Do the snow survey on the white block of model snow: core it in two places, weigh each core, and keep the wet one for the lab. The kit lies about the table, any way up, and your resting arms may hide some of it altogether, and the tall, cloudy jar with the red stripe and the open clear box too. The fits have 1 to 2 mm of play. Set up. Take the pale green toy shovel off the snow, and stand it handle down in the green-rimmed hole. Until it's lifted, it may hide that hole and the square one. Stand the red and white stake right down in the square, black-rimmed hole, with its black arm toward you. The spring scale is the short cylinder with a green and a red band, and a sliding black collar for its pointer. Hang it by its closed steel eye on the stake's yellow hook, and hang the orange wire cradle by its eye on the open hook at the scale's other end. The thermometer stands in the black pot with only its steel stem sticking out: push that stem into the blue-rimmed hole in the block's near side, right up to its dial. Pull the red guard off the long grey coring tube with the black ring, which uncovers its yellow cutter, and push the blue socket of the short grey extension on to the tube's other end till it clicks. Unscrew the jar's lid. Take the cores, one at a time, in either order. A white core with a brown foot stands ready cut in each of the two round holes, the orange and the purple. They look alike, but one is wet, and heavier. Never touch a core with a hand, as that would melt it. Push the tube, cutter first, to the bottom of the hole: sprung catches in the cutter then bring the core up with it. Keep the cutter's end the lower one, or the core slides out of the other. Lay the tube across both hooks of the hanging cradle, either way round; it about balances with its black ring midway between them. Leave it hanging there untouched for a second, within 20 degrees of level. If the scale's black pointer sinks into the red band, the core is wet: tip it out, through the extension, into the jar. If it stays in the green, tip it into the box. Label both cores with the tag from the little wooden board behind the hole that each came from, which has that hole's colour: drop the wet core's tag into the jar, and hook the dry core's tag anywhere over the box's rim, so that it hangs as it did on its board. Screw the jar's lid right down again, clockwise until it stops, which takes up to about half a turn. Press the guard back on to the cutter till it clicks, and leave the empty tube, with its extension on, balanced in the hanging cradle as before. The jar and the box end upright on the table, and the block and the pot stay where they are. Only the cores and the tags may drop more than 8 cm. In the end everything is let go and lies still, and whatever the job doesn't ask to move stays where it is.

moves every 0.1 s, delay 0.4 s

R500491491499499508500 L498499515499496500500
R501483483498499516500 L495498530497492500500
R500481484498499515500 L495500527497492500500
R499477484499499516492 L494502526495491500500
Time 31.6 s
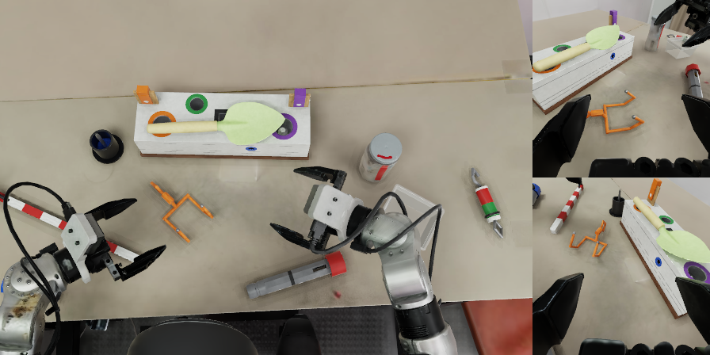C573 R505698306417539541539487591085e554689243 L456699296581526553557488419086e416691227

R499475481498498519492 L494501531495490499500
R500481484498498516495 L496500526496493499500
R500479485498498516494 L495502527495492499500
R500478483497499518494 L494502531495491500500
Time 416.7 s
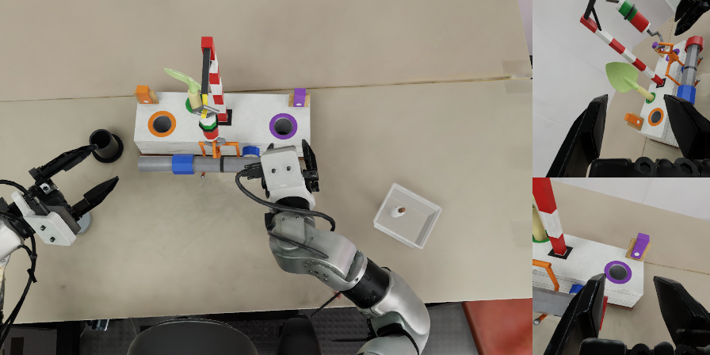C573 R508693327499535594598483507044e544687261 L445673312577509563535576446052e409680238

R502498511500503505500
R502498509501502504500
R501499508501502504500
R502498508501502504500
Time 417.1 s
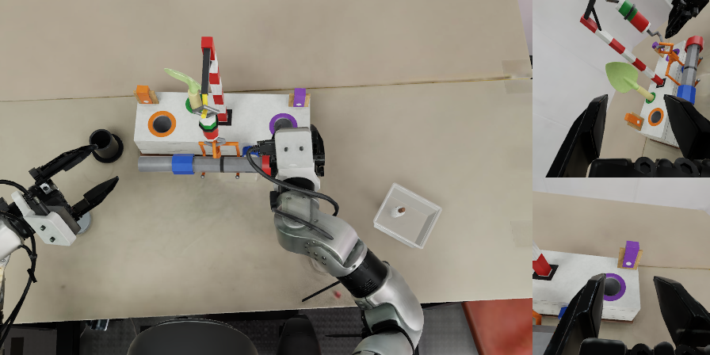C573 R511693334504535594600493499044e542687263 L445673312577509563535576446052e409680238

R501498508500502504500
R500497505
R498497503
R497498501
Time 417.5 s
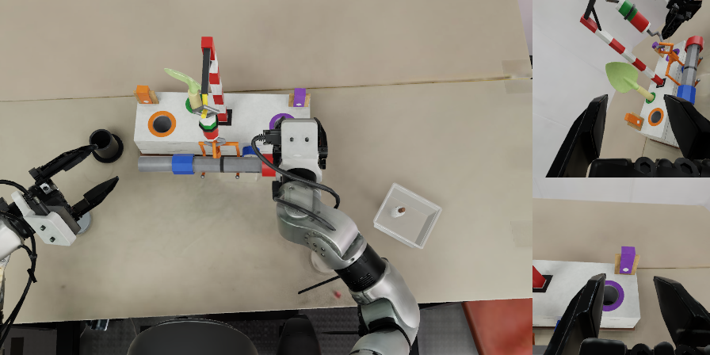C573 R512694337505535593600496496044e541687263 L445673312577509563535576446052e409680238

R497497501
R497497500
R497497500
R497497500
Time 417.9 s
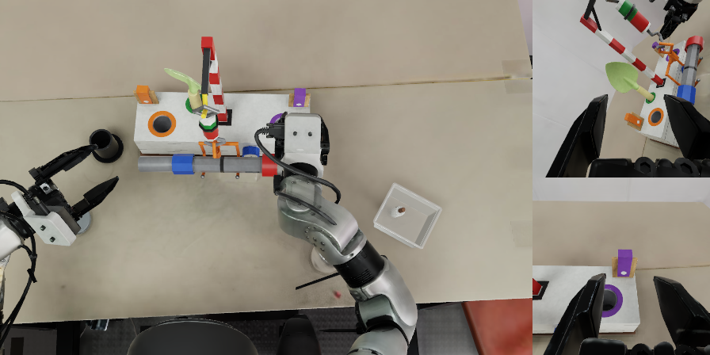C573 R513694338507536593600498494044e540687264 L445673312577509563535576446052e409680238

R497497500
R497497500
R497497500
R498498500
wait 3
R500502509501500500500
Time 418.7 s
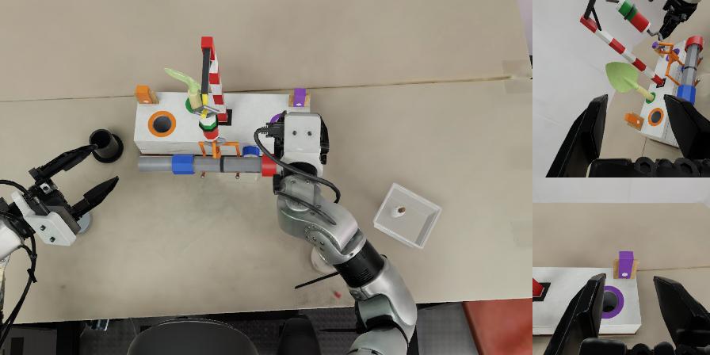C573 R512693339506535593600499494044e540687264 L445673312577509563535576446052e409680238

R500505517501500501500
R503507523502501501500
R504509524
R504508520
R503507516
R503506511500501499483
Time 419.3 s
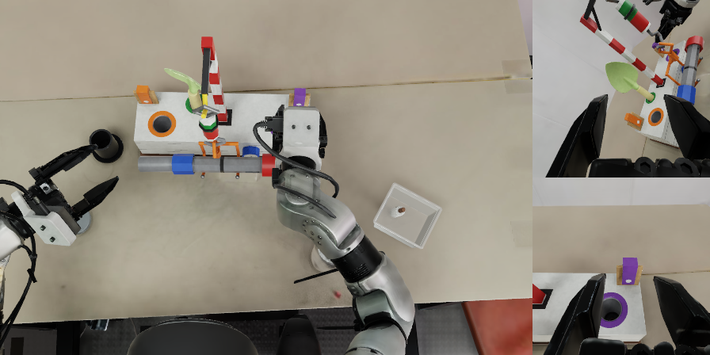C573 R512693342505534594600501495044e539686266 L445673312577509563535576446052e409680238

R502505508500501499483
R501503504500501499490
R501501502
R500502501
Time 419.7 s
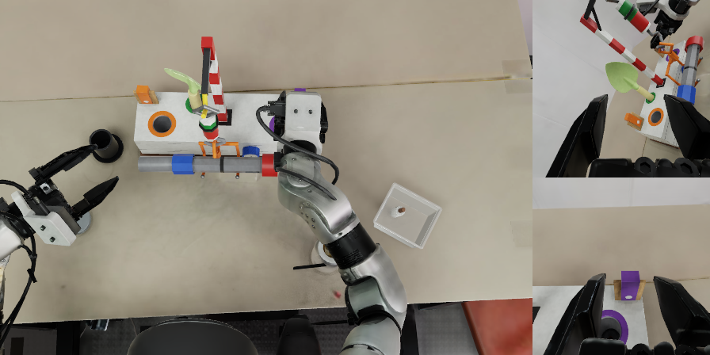C573 R512696348505533594600502494040e537685268 L445673312577509563535576446052e409680238

R500505501
R500504501
R500504500
R501503499500500499473
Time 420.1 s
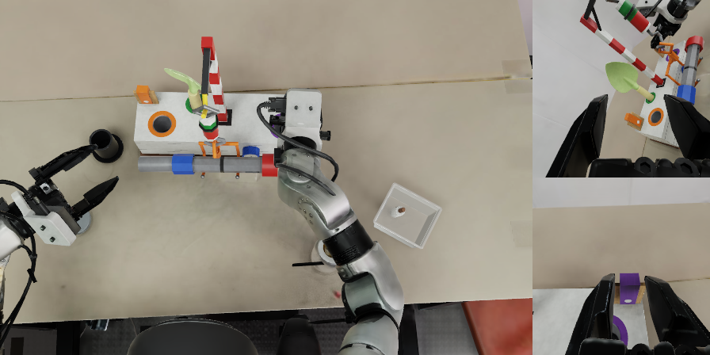C573 R513697350506534594600502493027e536685269 L445673312577509563535576446052e409680238

R501502499500500499473
R500502500500500499483
R500502500500500499483
R501502500500500499483
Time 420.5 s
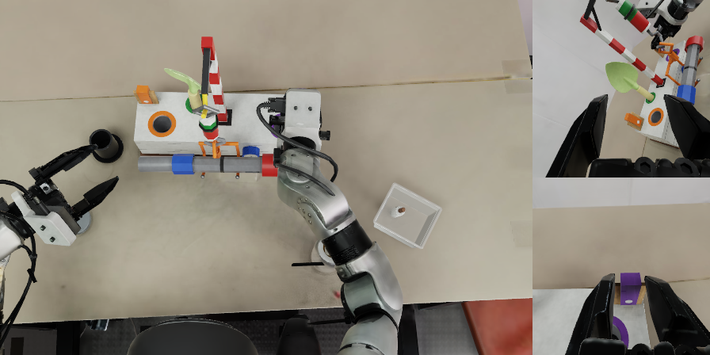C573 R512698350506533594600502493022e535685269 L445673312577509563535576446052e409680238

R501498499
R501494499
R501491499
R501489500
R500485500
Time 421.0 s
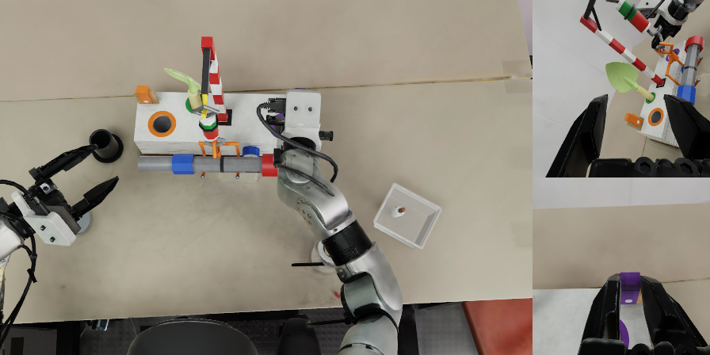C573 R512698350506533594600502493017e536685269 L445673312577509563535576446052e409680238

R500483500
R500477500
R501472500
R501480500
